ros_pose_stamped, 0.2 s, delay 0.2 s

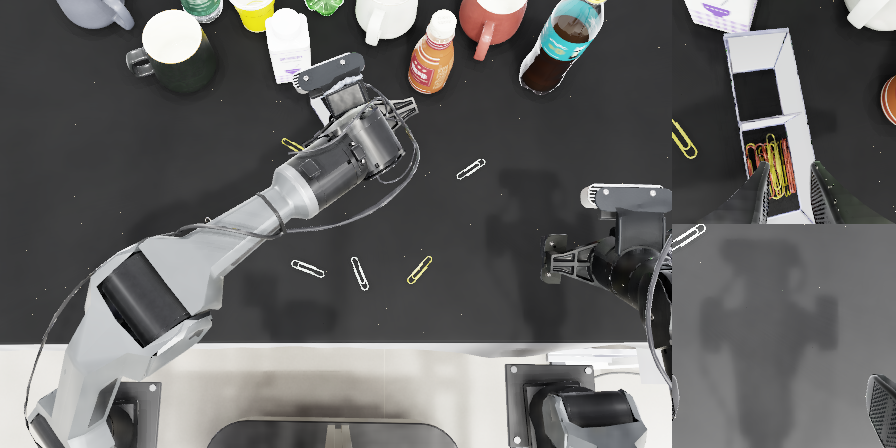R 197 -312 151, 41 -2 -91, -3 -100 1, 98. L 385 -43 102, 48 -1 -88, 31 -94 18, 20. Camera 54 -5 893, 24 -1 -97, -3 -100 0
right_pose: {position: {x: 0.1973, y: -0.3116, z: 0.1511}, orientation: {x: 0.978, y: -0.015, z: 0.210, w: 0.007}}
right_gripper: {position: 0.0979}
left_pose: {position: {x: 0.3853, y: -0.0426, z: 0.1025}, orientation: {x: 0.954, y: 0.173, z: 0.240, w: 0.051}}
left_gripper: {position: 0.0197}

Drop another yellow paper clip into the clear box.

right_pose: {position: {x: 0.1975, y: -0.3116, z: 0.1511}, orientation: {x: 0.978, y: -0.015, z: 0.210, w: 0.007}}
right_gripper: {position: 0.0982}
left_pose: {position: {x: 0.3501, y: -0.0589, z: 0.1122}, orientation: {x: 0.972, y: 0.061, z: 0.219, w: 0.051}}
